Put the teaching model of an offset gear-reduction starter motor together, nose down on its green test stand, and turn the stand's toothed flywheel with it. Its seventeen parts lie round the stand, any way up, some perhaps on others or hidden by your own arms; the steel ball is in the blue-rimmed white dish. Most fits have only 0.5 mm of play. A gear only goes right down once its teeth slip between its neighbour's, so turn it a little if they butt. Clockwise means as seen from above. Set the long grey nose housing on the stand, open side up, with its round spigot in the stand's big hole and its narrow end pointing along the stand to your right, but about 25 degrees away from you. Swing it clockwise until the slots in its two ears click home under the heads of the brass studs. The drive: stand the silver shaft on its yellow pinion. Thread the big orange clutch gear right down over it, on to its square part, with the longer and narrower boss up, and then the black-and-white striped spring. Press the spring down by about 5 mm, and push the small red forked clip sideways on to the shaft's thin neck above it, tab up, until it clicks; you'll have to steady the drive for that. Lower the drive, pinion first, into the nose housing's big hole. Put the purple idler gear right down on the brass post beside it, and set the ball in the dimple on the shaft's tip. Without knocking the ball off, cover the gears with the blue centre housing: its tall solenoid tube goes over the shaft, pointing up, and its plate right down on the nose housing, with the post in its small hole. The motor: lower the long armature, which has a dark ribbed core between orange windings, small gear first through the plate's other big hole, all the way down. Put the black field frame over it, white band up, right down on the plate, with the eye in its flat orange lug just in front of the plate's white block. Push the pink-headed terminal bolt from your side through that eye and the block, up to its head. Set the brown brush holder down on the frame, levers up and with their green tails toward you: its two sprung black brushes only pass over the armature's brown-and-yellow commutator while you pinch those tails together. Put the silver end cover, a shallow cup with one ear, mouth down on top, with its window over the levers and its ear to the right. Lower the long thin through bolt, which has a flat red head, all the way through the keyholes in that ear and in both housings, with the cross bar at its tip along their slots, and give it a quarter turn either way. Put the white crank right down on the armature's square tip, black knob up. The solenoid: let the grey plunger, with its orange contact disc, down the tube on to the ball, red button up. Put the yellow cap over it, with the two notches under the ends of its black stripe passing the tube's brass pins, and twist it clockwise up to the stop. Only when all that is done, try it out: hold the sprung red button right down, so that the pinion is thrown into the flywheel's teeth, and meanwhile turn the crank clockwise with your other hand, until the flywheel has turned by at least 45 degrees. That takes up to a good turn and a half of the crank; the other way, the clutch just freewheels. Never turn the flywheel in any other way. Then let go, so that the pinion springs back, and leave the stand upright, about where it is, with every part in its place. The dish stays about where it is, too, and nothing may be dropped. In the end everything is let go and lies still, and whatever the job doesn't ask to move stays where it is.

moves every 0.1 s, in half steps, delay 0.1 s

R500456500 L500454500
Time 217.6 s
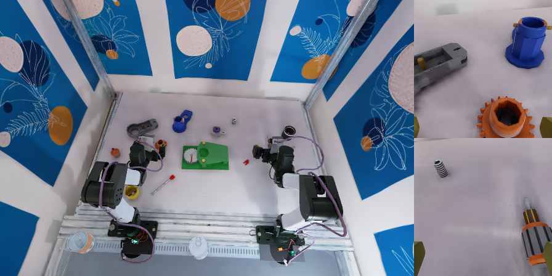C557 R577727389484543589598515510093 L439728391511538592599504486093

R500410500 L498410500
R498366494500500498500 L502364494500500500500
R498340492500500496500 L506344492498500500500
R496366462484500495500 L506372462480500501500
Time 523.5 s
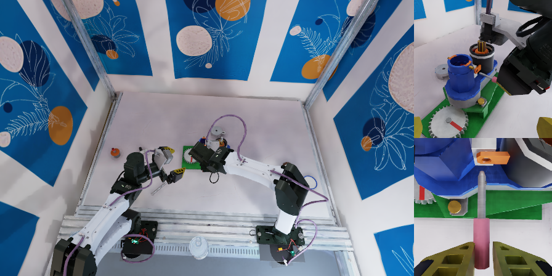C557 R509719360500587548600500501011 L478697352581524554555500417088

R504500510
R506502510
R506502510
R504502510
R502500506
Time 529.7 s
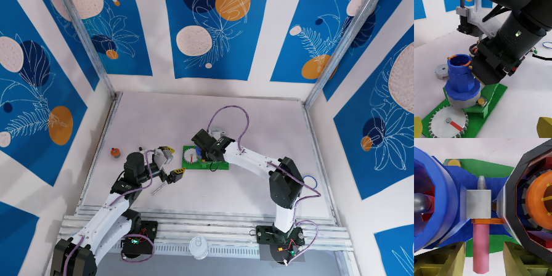C557 R510719372499588548600501500028 L478697352581524554555500417088

hold
hold
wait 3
R503484488498500498500
R509472474498502494500
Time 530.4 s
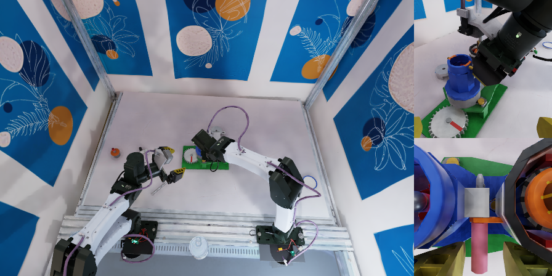C557 R510719371500588548600501500028 L478697352581524554555500417088

R518454461498508496500
R522432453502512500500
R538426450506524506519
R562434449508534506519
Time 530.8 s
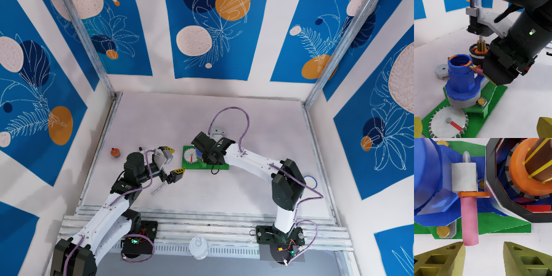C557 R513715365504589546600498496036 L478697352581524554555500417088

R558456459508532506510
R572484459504534500510
R576500460500534498510
R580504462500534498506
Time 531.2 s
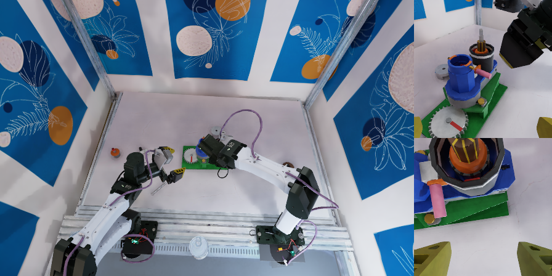C557 R522710360508588547598501482053 L478697352581524554555500417088

R585504470502536500500
R591504478504538500500
R583506486504536500500
R586514498504536500509
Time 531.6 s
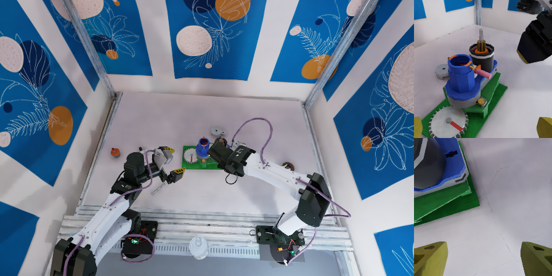C557 R536712354516588545594501465056 L478697352581524554555500417088

R586520506504536500509
R581520510504534500505
R575520517506534502506
R571520521508532504506
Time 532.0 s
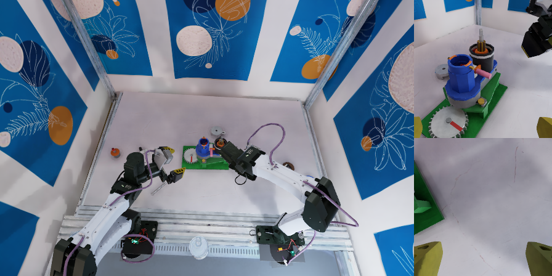C557 R549717354525588539586498450067 L478697352581524554555500417088

R573524523508532504500
R575524525510532502505
R573524527510532502505
R573524527510532502500
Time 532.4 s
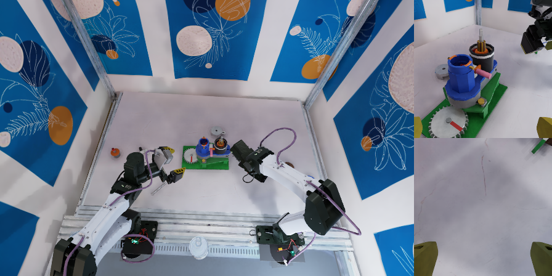C557 R563722355532588534576497435074 L478697352581524554555500417088

R575522529510532504505
R575522529512532501505
R577524529512532501500
R571522523510528500500
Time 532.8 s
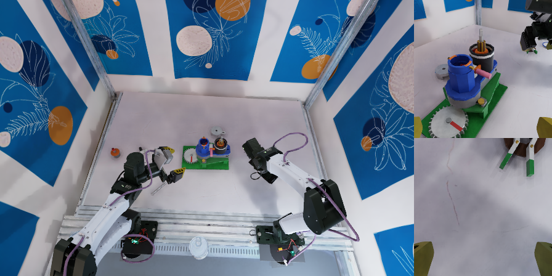C557 R574727357538588529564498424079 L478697352581524554555500417088

R563520521508524500500
R551518518506518498500
R533512517504510498500
R529514513502508498506
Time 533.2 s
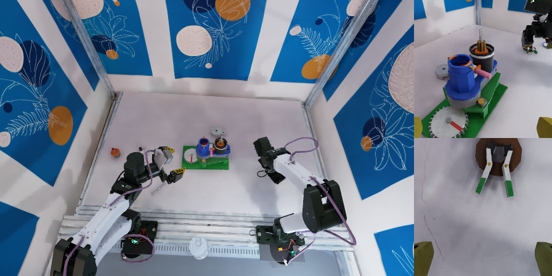C557 R584730359541588525552500415079 L478697352581524554555500417088

R527516513500508496506
R528518509498508496500
R526518509498506496500
R524514507498506496500
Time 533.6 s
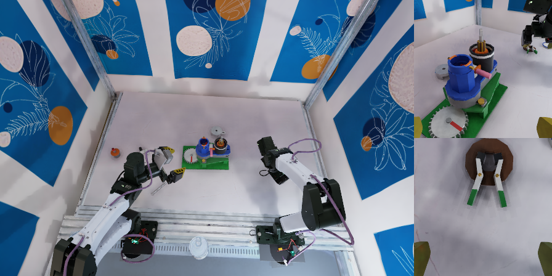C557 R588731359542588523548500412084 L478697352581524554555500417088

R522514507498504496500
R522516507498504496500
R522516507498504496500
R518514507
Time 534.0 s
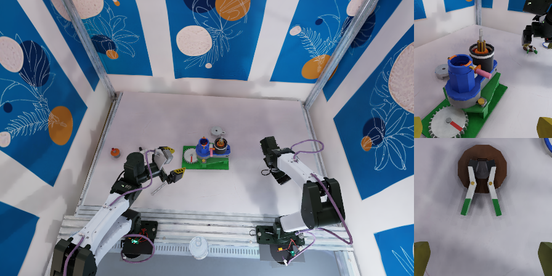C557 R591732359543588521544500410084 L478697352581524554555500417088

R512510507
R508508506
R506508506
R506508506
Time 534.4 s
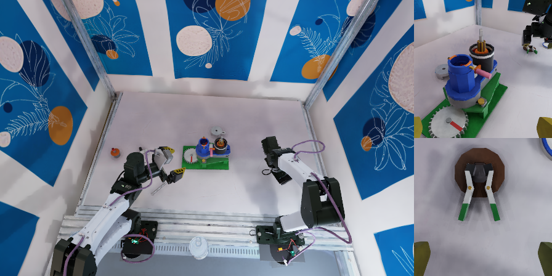C557 R592733359544588521543500410084 L478697352581524554555500417088

R506508506
R506506504
R504504504
hold
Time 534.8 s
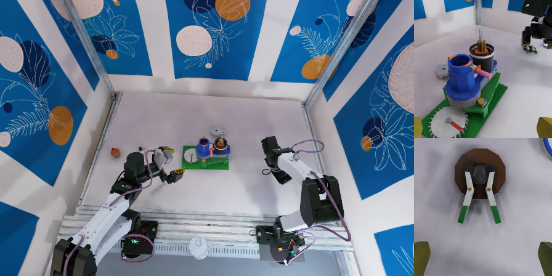C557 R593734360544587520544499410084 L478697352581524554555500417088

hold
hold
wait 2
R510518504
R518534509
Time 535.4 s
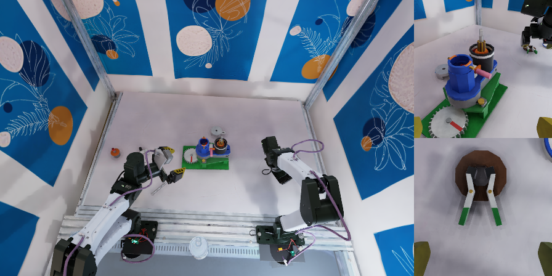C557 R593734360545587520544498410084 L478697352581524554555500417088

R521542513
R515536517502500502500
R509524522506498504500
R503514520506498504500
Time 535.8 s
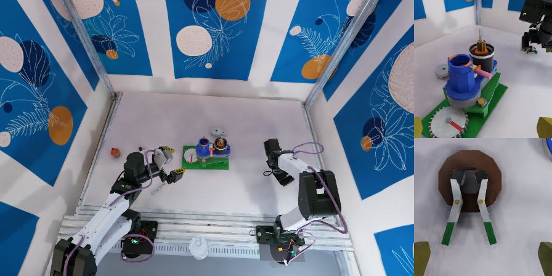C557 R597741360546587517543495410084 L478697352581524554555500417088

R501512516506498504500
R499514514
R500516510
R502518510
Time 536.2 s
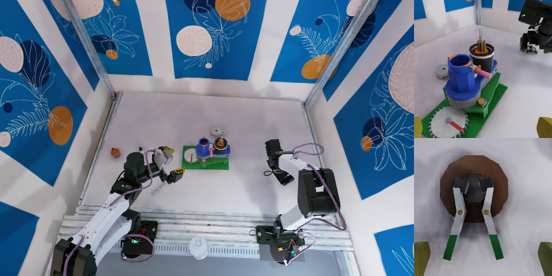C557 R599743362546587519543497410084 L478697352581524554555500417088

R501518512
R499514512
R496510510
R494504508
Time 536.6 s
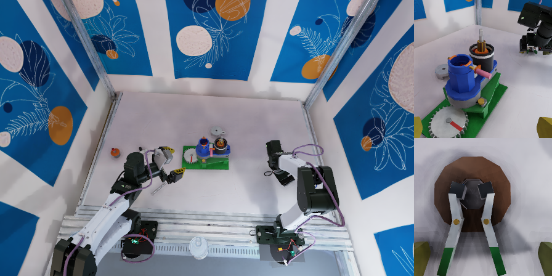C557 R600745362547586519543497410084 L478697352581524554555500417088

R492504506
R492502504
R492504502
R492504502
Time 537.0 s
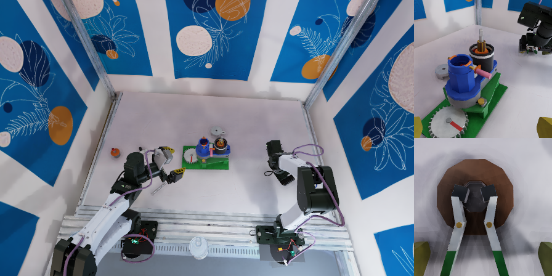C557 R600745363547586520543498410084 L478697352581524554555500417088

R494502502
R494502500
hold
hold
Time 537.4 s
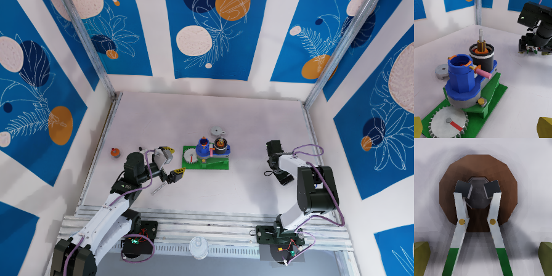C557 R599745363545587520543499410084 L478697352581524554555500417089

hold
hold
R500500500500500500460
R500500500500500500460
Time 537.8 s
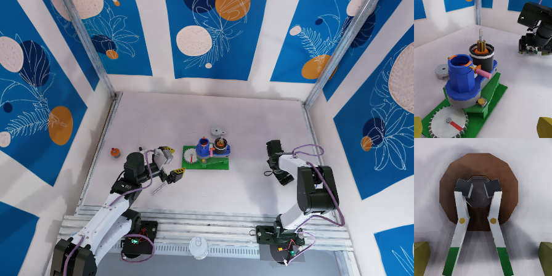C557 R599746363544587520543499410066 L478697352581524554555500417089

R500500500500500500460
R500500500500500500468
R500500500500500500477
R500500500500500500489
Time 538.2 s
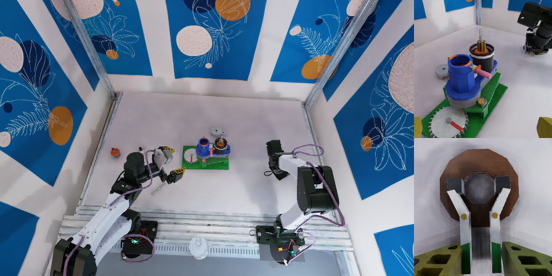C557 R599746363544587520543499410025 L478697352581524554555500417089

R500500500500500500489
R500500500500500500489
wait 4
R497476488492500498490
R497454474486498499490
R475418483490488498490
R456386494496480498490
